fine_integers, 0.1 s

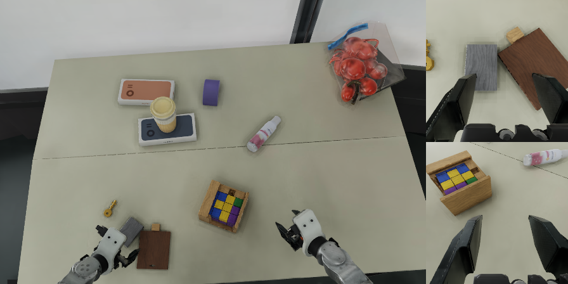R 279 -173 119, 68 52 -51, 60 -80 -1, 49. L 222 240 53, 57 -39 -73, -56 -83 1, 61. Camera 48 -8 1058, 43 3 -90, 3 -100 -2
27905,-17332,11927,-23557,-7783,-13303,4906,22186,23993,5345,26058,-7941,10348,6098

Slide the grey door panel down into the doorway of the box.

27900,-17334,11922,-23576,-7767,-13304,4972,21883,26387,4867,26358,-8070,9946,6156
